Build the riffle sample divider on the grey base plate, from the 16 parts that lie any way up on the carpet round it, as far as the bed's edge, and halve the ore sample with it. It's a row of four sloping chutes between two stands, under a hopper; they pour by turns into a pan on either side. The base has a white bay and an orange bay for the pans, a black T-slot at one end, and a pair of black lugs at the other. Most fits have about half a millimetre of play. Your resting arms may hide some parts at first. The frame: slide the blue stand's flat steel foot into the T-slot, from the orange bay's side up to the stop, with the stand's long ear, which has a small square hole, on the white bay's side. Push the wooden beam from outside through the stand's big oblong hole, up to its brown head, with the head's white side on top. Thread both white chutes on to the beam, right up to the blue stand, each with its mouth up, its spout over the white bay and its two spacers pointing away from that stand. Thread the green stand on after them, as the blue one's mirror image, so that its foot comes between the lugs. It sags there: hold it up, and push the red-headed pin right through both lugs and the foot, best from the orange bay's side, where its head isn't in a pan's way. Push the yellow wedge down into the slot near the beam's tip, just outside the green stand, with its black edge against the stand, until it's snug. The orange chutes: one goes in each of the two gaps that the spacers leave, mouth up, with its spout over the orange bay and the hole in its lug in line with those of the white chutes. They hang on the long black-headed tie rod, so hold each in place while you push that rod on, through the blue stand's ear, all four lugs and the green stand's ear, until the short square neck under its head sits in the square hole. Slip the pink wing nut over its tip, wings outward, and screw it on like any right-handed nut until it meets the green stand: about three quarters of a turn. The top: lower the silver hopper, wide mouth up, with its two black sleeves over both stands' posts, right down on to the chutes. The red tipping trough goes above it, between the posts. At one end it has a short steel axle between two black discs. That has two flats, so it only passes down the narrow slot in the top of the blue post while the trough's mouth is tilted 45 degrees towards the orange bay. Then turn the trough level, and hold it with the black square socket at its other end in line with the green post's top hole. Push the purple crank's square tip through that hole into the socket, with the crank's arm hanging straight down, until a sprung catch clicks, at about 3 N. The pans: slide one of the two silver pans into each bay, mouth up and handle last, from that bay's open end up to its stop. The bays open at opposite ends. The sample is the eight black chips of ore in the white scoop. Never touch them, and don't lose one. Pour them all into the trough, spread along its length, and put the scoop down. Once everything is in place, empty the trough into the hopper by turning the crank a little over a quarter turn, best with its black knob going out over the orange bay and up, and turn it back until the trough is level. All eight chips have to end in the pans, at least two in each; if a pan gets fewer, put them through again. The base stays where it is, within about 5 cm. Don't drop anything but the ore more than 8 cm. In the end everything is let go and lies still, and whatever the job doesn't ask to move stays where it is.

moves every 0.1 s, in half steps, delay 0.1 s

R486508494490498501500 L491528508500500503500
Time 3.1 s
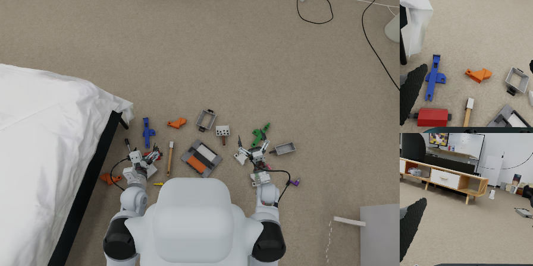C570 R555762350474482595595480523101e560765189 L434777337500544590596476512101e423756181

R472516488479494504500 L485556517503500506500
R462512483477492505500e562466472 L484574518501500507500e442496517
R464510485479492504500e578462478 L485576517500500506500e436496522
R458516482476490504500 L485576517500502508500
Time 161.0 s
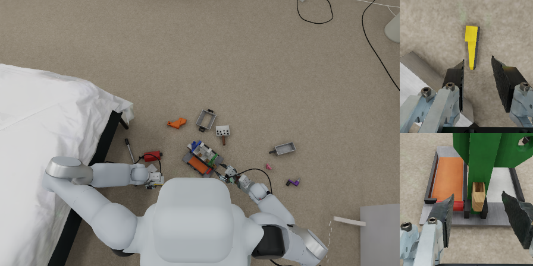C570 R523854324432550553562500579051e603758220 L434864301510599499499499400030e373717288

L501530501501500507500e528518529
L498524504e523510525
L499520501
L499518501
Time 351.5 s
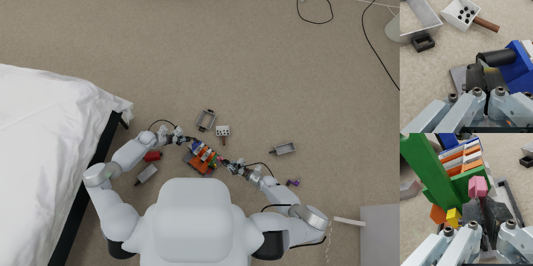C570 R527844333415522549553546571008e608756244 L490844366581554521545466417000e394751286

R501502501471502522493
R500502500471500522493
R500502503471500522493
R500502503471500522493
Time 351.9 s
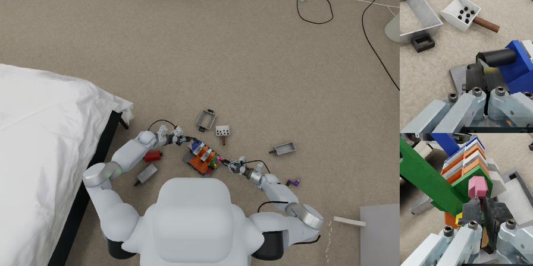C570 R527844333412517545543569558008e605759245 L490844366581554521545466417000e394751286

R500502503471500522493
R500502503473500523493
R501502501474500522493
R500502503473500521493
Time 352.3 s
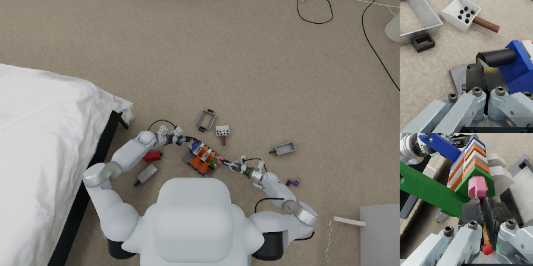C570 R527843333410510542530586542008e601762249 L490844366581554521545466417000e394751286

R500502503475500518493
R500502503481500515493
R500502503483498514493
R500502503483498514493
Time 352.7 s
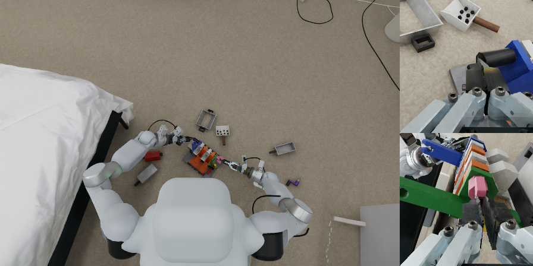C570 R527843333409505540518594528008e597764252 L490844366581554521545466417000e394751286

R500500503483500514493
R499500501483500514493
R499500501483500514493
R500500503483500514493
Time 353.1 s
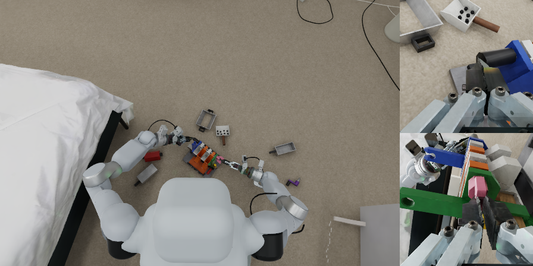C570 R527843333408501540508599515008e594766255 L490844366581554521545466417000e394751286

R500500503483500514493
R500500503483500514493
R500500503483500514493
R501500504483500514493
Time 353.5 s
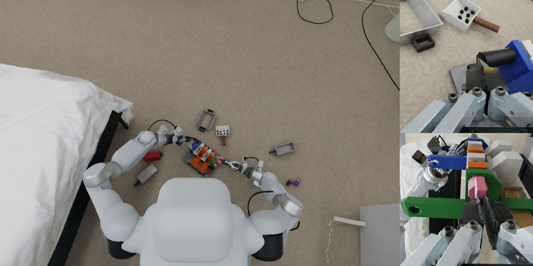C570 R527843333409496540497600502008e590768257 L490844366581554521545466417000e394751286

R501500504484500512493
R501500504484500512493
R498500504483500514493
R500500506483500514493
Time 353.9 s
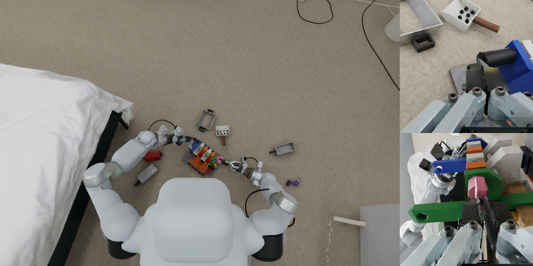C570 R527843333409493541487598489008e587769260 L490844366581554521545466417000e394751286

R500500503491498508493
hold
hold
hold
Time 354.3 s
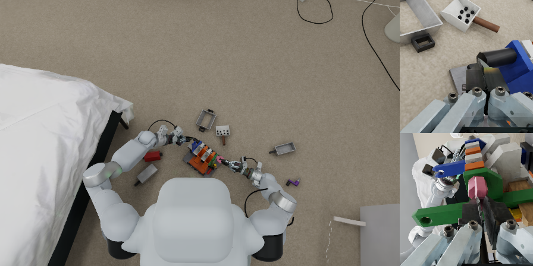C570 R527843333410492542484597484008e586769260 L490844366581554521545466417000e394751286

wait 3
R499498501500500500526
R499498501500500500526
R499498501500500500521
R500500500500500500507
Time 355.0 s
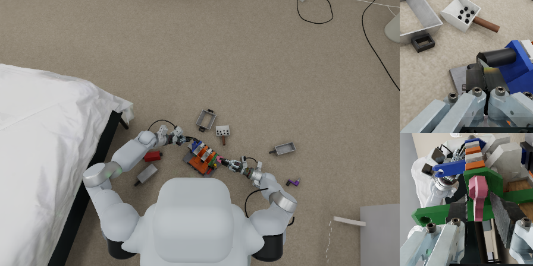C570 R527842334409493541485598484031e586769261 L490844366581554521545466417000e394751286

hold
hold
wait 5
R509500492513500490500
R519500485526500478500
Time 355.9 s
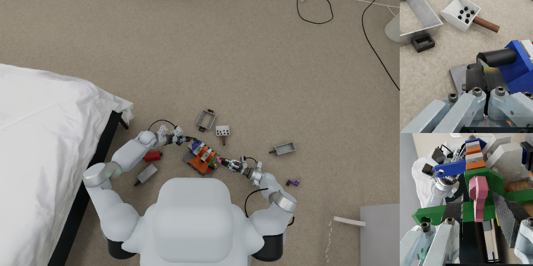C570 R527843333409494541488599488032e588768259 L490844366581554521545466417000e394751286

R520498481530500477500
R515494483530500480500
R508496482529500478500
R510496482529500475500
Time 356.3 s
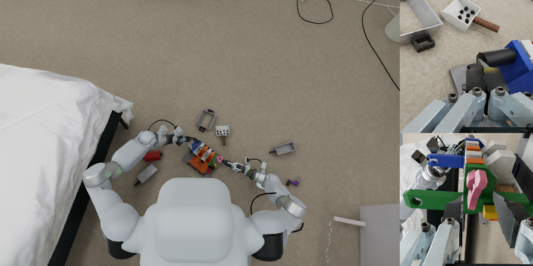C570 R532843330409501541506599511032e597764252 L490844366581554521545466417000e394751286

R511490473522500471468
R511482468516502468468
R510472458514504468478
R503472456512504469500
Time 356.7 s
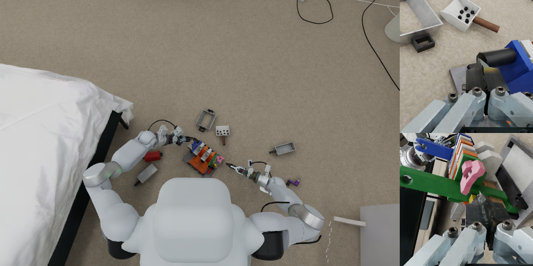C570 R536843325413519545532592523000e610754242 L490844366581554521545466417000e394751286

R500472456512504469500
R500472459514504468500
R492476486512502469500
R484480515511502471500
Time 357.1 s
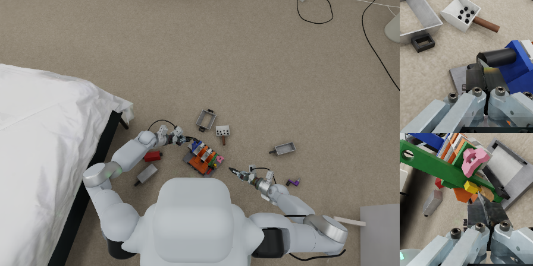C570 R539841319422537551556578528000e620742233 L490844366581554521545466417000e394751286

R481482538507502485500
R479490536
R485498536
R492500532
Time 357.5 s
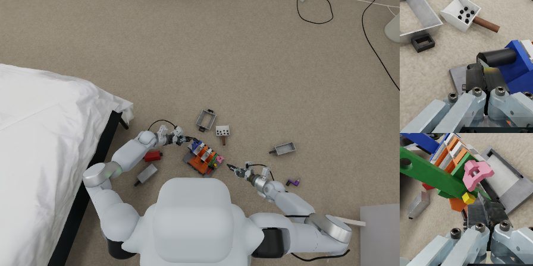C570 R535839326425540552561573530000e621741234 L490844366581554521545466417000e394751286

R497502525
R497502520
R497502517
R495500515
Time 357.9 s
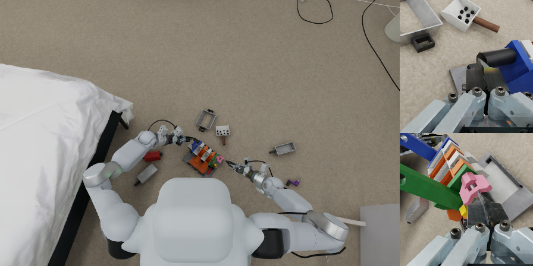C570 R535840330425540553561573530000e619743236 L490844366581554521545466417000e394751286

R495500515
R495502515
R495502513
R497500506
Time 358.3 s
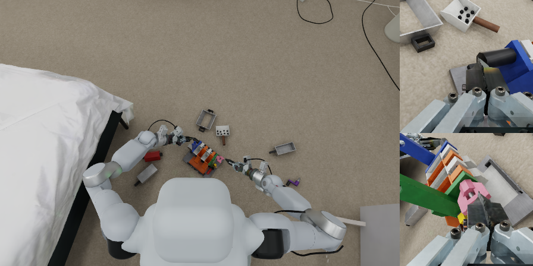C570 R534840333425540553561573530000e619744237 L490844366581554521545466417000e394751286

hold
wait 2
R496502504
R491504508
R487510510
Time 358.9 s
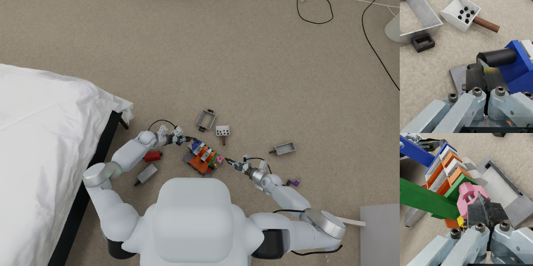C570 R533840334425540553561573530000e618745238 L490844366581554521545466417000e394751286

R487516507
R490516504
R494510503
R496510501
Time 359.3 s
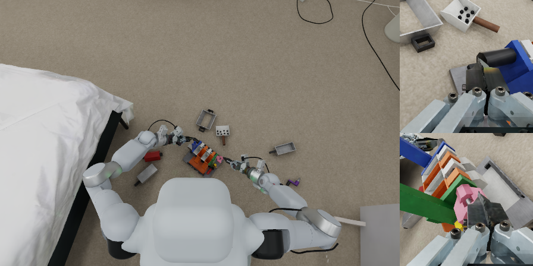C570 R531843336425540553561573530000e616748239 L490844366581554521545466417000e394751286

R496514498
R496516498
R496518496
R496516493
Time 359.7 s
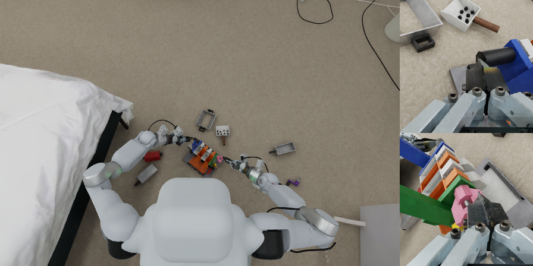C570 R531844337425539554561573531000e615749239 L490844366581554521545466417000e394751286

R499514490
R500514489
R499514487
R499514487
R500512489
R500512489
R499514487
R499514487
R500512489
R500514489
R499514487
R499512487
R505504487
R507494487494500500500
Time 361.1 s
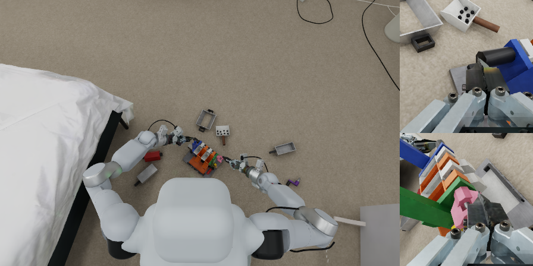C570 R531844337425539553561573531000e614749239 L490844366581554521545466417000e394751286

R506504489
R497512494
R494516497
R494520494
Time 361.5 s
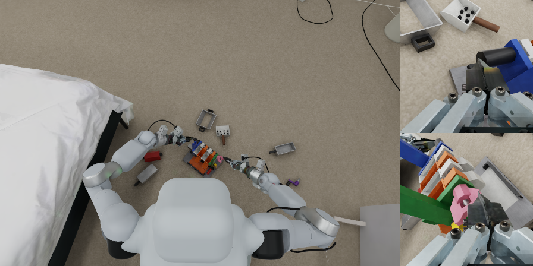C570 R531844337425539553560574530000e615749239 L490844366581554521545466417000e394751286

R496524490
R495528486
R496528482
R498526480494498497500
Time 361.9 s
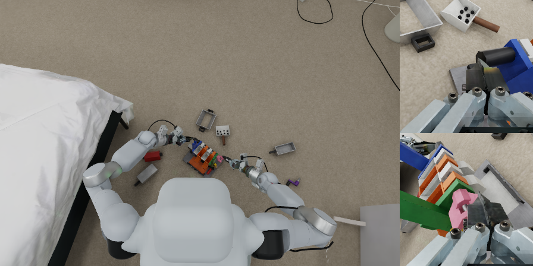C570 R530844338425538554560574531000e614751240 L490844366581554521545466417000e394751286

R498526477494498497500
R498524477494498497500
R498524477494498497500
R498524477494498497500
R498524477494498497500
R498524477494498497500
R498524477494498497500
R498524477494498497500
R498524477494498497500
R498524477494498497500
R498524477494498497500
R498524477494498497500
R511520468494498497500
R522514457494498497500
R526500461494498497500
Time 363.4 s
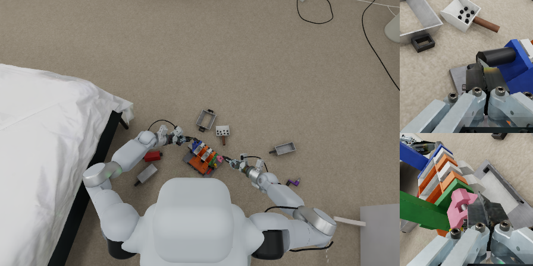C570 R532844336425538554560574531000e614749239 L490844366581554521545466417000e394751286

R522484474
R497484500
R480488519
R477494516
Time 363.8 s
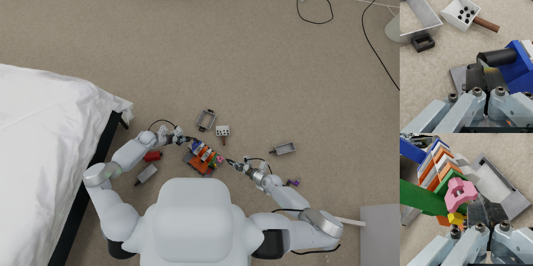C570 R534843335425541552561574529000e617747238 L490844366581554521545466417000e394751286

R486504508
R490514501
R492518497
R497512497
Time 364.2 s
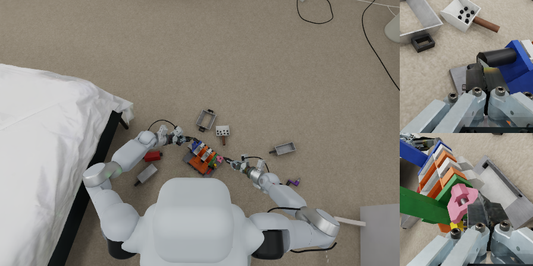C570 R532844337425540553561574530000e615749239 L490844366581554521545466417000e394751286

R495514491
R493520490
R492524488
R493526484
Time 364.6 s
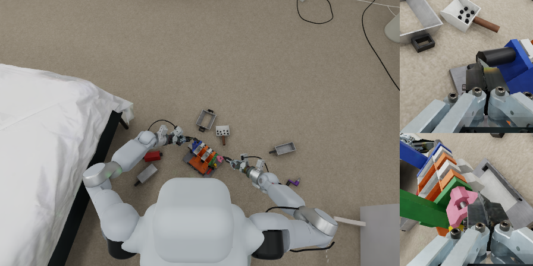C570 R531845338425539554560574531000e614750240 L490844366581554521545466417000e394751286

R493524481
R495522480494498497500
R496522479494498497500
R495522477494498497500
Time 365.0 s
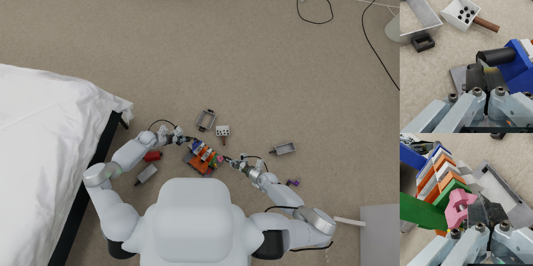C570 R531845338425539554561573531000e613751240 L490844366581554521545466417000e394751286

R495520477496498498500
R495520477
R495520477494498500500
R495520477493498498500
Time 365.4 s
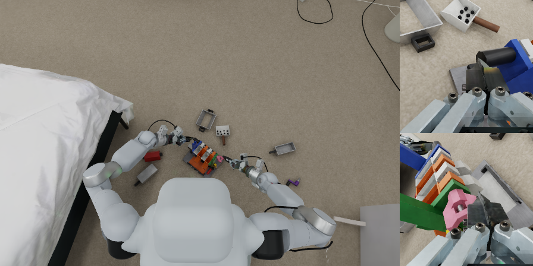C570 R531845338425538554561573531000e613751240 L490844366581554521545466417000e394751286

R495520477494498497500
R495520477494498497500
R494516476
R493512479
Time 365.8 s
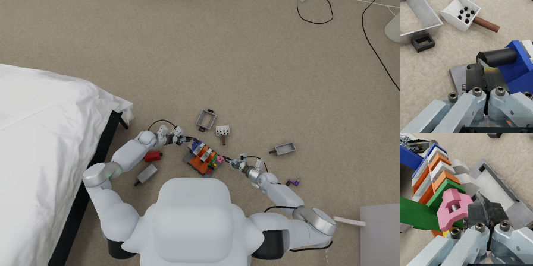C570 R531846338426540554561573530000e613751240 L490844366581554521545466417000e394751286

R495512480
R495512480
R495512480
R495512480
R493512481
R493512481
R493512481
R493512481
R493512481
R493512481
R512502472496496501500 L476484492
R529494464493494501500 L452466487
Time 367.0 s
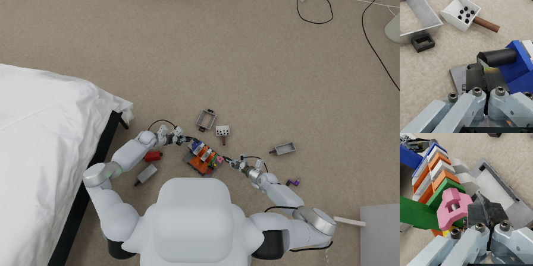C570 R532846337425540553561573530000e614750240 L489843366581554521544466417000e392750285

R531496468493494501500 L455470490
R515478505504494493540 L486484494
R511472523509490483540 L506492494
R487470548512486481540 L501496499
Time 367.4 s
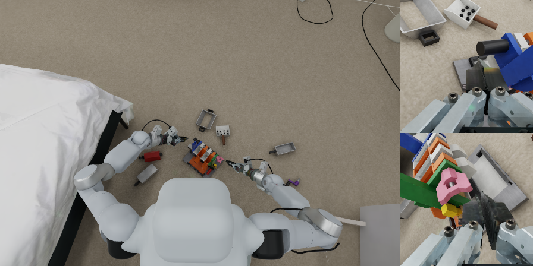C570 R537845333425546548563570533027e617746240 L483839364581555521545466417000e387747283

R467478564515484481540
R462482556512488486540
R466484557510488485540
R463488563512486481534
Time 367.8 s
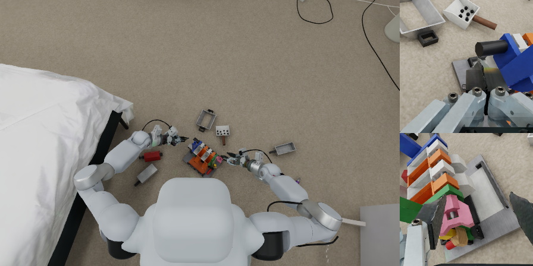C570 R532845342427553543569558544079e616746247 L483839364581554521545466417000e387747283

R466482560512488486521
R465482556512488486510
R464490561512486481500e473520542
R466484557510488485500e474520536
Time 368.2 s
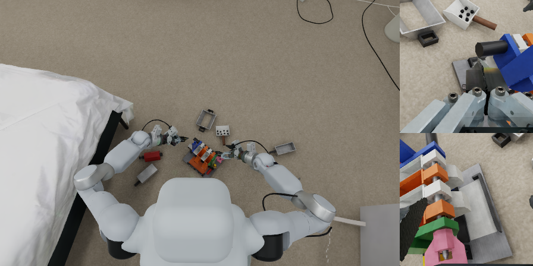C570 R524844352430560539570545555100e612749255 L483839364581554521544466417000e387747283

R469482563512490486500
R470488567512488481500
R469486557510490485500
R469486557510488485500
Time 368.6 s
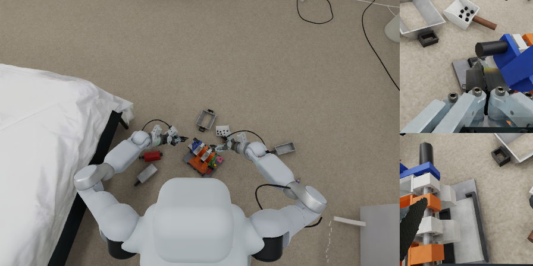C570 R518842363434565538570533564100e607752264 L483839364581554521544466417000e387747283

R469494563510486479500
R467484559512488486500
R469484557512488486500
R475494555510488482500
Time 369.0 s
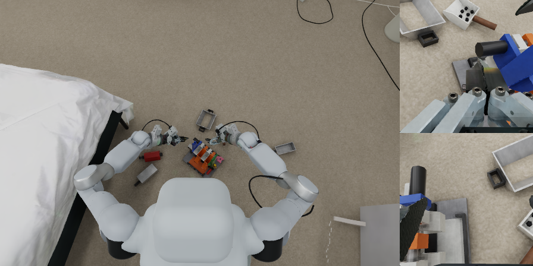C570 R513842373440572536567519572100e601752275 L483839364581554521544466417000e387747283

R467486556510490485500
R482490533506494492500
R489494527504496493500
R488496528504494493500
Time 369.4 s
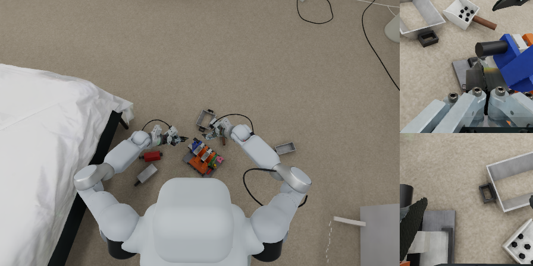C570 R509842380445575536564511576100e596752282 L483839364581554521544466417000e387747283

R481488532506494494500
R488490528504496493500e488484531
R492494521503498494500e492482527
R491492520504496496500
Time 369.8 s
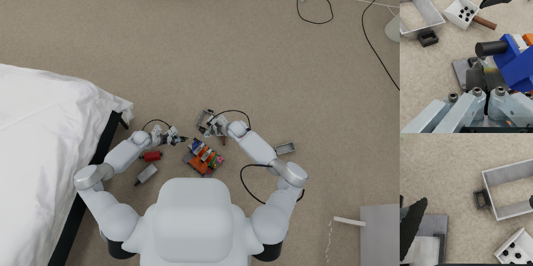C570 R506841384447577535561506579100e593750287 L483839364581554521544466417000e387747283

R492494518504496496500
R491492520504496496500
R490492518
R493492513
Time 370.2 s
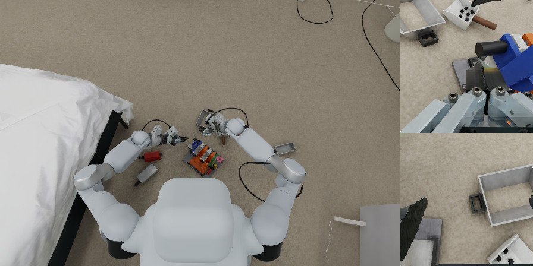C570 R504841387448578536559503580100e591749290 L483839364581554521544466417000e387747283

R498494507
R500494506
R500494506
R500494506
R500496506
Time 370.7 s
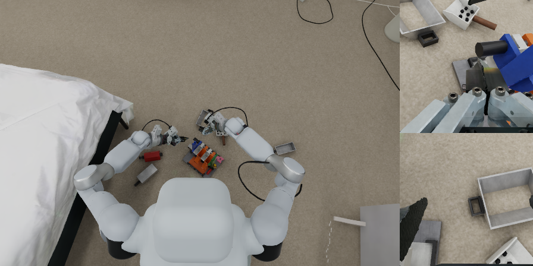C570 R504841387448578536559502581100e591749291 L483839364581554521544466417000e387747283

R498496504
hold
hold
hold
R506518503499494496460
